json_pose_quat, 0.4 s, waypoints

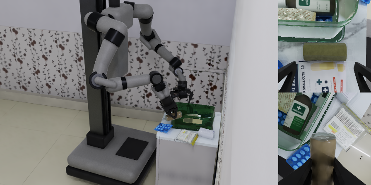R 425 -134 116, 32 25 -91, 60 -80 0, 28. L 400 94 60, 12 -56 -82, -98 -21 0, 89. Base. Camera 849 -1648 1091, -34 82 -47, 92 38 0
{"right": {"position": [0.425, -0.134, 0.116], "rotation": [0.066, -0.927, -0.311, -0.197], "gripper": 0.028}, "left": {"position": [0.400, 0.094, 0.060], "rotation": [0.190, 0.742, -0.599, 0.235], "gripper": 0.089}, "base": [0.000, 0.000, 0.000]}

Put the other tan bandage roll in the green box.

{"right": {"position": [0.433, -0.130, 0.130], "rotation": [0.066, -0.932, -0.294, -0.203], "gripper": 0.024}, "left": {"position": [0.400, 0.094, 0.059], "rotation": [0.190, 0.742, -0.598, 0.235]}}
